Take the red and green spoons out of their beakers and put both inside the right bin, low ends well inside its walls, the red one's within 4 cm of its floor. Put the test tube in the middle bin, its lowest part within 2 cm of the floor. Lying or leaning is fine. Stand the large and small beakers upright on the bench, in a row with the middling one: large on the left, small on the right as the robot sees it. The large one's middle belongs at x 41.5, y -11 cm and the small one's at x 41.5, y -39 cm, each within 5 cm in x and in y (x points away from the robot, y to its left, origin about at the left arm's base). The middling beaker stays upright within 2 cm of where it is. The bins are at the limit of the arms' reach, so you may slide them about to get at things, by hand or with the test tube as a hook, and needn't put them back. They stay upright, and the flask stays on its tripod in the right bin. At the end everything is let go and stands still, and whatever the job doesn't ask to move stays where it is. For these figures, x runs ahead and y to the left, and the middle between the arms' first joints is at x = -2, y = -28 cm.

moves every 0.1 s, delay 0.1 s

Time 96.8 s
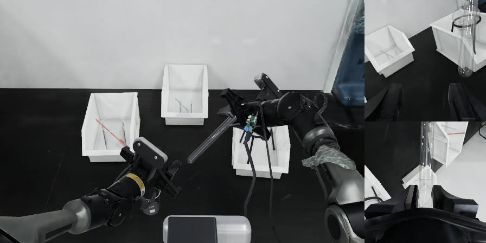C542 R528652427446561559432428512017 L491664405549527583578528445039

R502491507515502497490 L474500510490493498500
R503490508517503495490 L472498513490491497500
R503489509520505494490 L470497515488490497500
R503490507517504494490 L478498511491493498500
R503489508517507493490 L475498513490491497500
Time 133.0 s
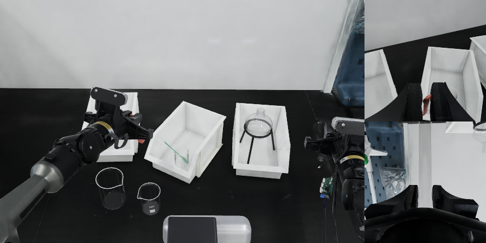C542 R592647414513514598401501513017 L472643419536537586592501461006

L501508510
L501509510
L501509510
L501509509
L501509509
L501509509
L501509509
L501509509
L501507508
L501504505
L501500502
L501498501
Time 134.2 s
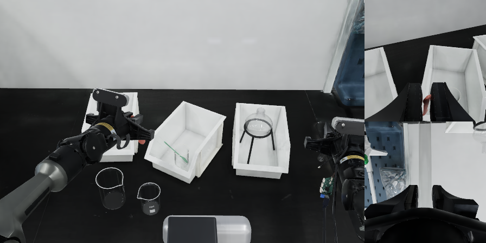C542 R592647414513514598401501513017 L473646421535537586593501462005

L501498501
hold
hold
hold
hold
hold
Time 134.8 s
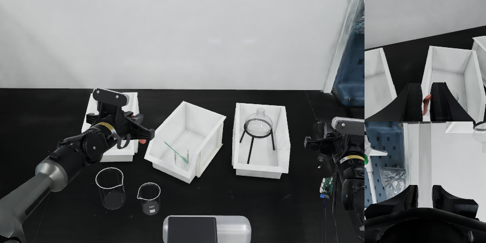C542 R592647414513514598401501513017 L473646421535537586593500462005

hold
hold
hold
L513501499501503502495
L526501498502506504495
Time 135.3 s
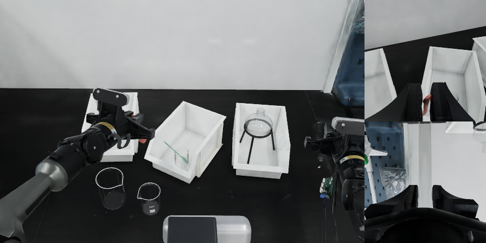C542 R592647414513514598401501513017 L473646421535537586593500462005

L538502497504509506495
L542502496505511507495
L543501496505511506495
L543499496506511507495
L543498496506510506495
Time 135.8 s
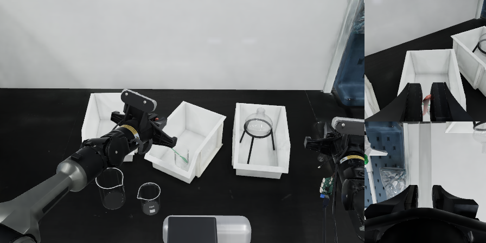C542 R592647414513514598401501513017 L489647420544536582586510450005

L543498496506510505495
L530497497505507503495
L530497497506508504495
L533495497507509505495
L540494496507510505495
